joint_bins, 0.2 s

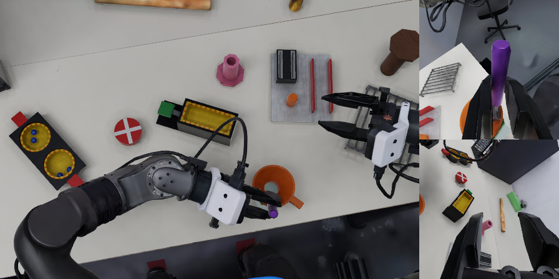R joints -16 -64 -10 8 35 -29 71, 287 -183 224, 45 86 -24, 68 -15 72, 33. L joints -92 46 -106 -4 -56 -33 -35, 174 -78 154, -41 -85 -32, -80 50 -32, 13. Camera 77 36 958, 26 -5 -96, -20 -98 0

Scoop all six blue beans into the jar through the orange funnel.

128 128 128 128 128 128 128 106 126 122 129 136 111 137 114 0
